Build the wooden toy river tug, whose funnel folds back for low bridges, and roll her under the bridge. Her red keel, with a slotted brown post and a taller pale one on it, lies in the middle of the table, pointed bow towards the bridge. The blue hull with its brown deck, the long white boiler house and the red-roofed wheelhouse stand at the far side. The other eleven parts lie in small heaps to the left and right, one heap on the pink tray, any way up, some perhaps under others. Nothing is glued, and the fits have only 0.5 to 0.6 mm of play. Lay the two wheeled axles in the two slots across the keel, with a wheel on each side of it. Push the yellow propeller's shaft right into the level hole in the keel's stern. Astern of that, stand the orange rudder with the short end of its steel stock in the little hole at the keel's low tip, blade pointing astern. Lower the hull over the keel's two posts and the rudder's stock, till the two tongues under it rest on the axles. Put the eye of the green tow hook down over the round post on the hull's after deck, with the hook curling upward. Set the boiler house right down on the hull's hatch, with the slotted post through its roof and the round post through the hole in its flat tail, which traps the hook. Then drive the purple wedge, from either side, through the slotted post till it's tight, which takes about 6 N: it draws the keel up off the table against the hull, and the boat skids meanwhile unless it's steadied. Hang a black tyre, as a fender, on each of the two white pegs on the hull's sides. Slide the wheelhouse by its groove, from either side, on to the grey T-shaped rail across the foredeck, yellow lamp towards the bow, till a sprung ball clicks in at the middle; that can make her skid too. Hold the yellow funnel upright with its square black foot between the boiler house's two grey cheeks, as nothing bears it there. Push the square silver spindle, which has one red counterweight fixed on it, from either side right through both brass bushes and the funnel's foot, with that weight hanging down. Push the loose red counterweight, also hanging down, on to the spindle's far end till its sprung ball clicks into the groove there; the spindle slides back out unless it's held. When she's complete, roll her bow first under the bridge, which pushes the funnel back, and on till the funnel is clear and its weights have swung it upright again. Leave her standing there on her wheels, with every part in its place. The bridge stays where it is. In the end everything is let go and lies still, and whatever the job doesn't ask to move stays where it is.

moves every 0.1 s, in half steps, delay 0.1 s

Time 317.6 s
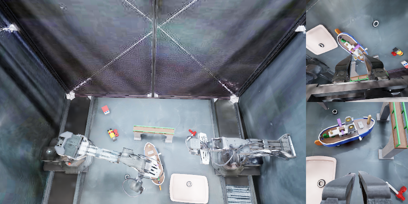C564 R553764305441581500496497400004 L500775284505600506408503539036

R494506495 L519530489503460505500
R494506495 L520532488503460505500
R494506498 L524538486503460505500
R496504499 L527540486503458505500
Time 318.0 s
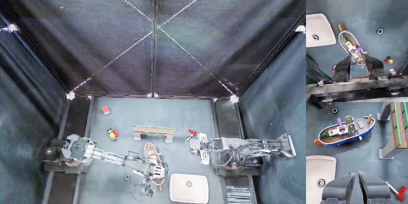C564 R553764304442581500497497400004 L503778282501600507401500513036

L531542487503462505500
L528540487503468503500
L524536489503474503500
L522530492502480501500
